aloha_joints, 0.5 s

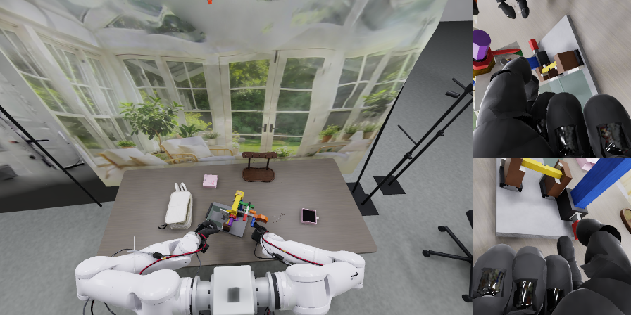R joints -66 -34 16 -118 105 -14 -54, 387 -112 95, 88 48 -3, 1 4 100, 17, tips -13 -138 204, -3 -155 195, -10 -118 108, 4 -116 106, 15 -113 97. L joints 40 -18 4 -138 -64 24 48, 335 78 202, 25 -95 -19, 64 31 -70, 0, tips 2 152 191, 2 143 171, -8 128 111, 4 125 96, 20 119 86. Camera -103 -8 1268, 65 -3 -76, -5 -100 -1
[0.700, -0.316, 0.075, -2.400, -1.117, 0.416, 0.833, 0.00, 0.002, 0.152, 0.191, 0.002, 0.143, 0.171, -0.008, 0.128, 0.111, 0.004, 0.125, 0.096, 0.020, 0.119, 0.086, -1.145, -0.598, 0.277, -2.061, 1.829, -0.239, -0.943, 0.17, -0.013, -0.138, 0.204, -0.003, -0.155, 0.195, -0.010, -0.118, 0.108, 0.004, -0.116, 0.106, 0.015, -0.113, 0.097]

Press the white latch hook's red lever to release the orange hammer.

[0.617, -0.217, 0.075, -2.422, -0.898, 0.447, 0.609, 0.00, 0.002, 0.152, 0.191, 0.002, 0.143, 0.171, -0.008, 0.128, 0.111, 0.004, 0.125, 0.096, 0.020, 0.119, 0.086, -1.163, -0.420, 0.321, -2.069, 1.914, -0.186, -0.788, 0.20, -0.013, -0.138, 0.203, -0.003, -0.154, 0.195, -0.010, -0.118, 0.108, 0.004, -0.116, 0.107, 0.015, -0.113, 0.096]
